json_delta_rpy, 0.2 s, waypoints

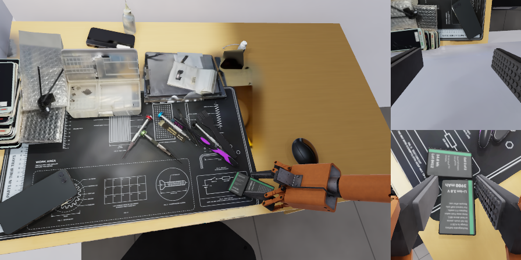R 306 -147 16, 26 43 -86, 86 -50 0, 42. L 382 391 339, -3 -1 -100, -100 2 3, 73. Camera 200 88 608, 40 -17 -90, -13 -98 13

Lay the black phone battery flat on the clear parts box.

{"right": {"position": {"x": -0.3, "y": 0.1, "z": 0.1}, "grip": 0.44}, "left": {"position": {"x": 0.1, "y": 0.0, "z": 0.1}, "rotation": {"roll": 0.0, "pitch": -0.1, "yaw": 0.0}}}
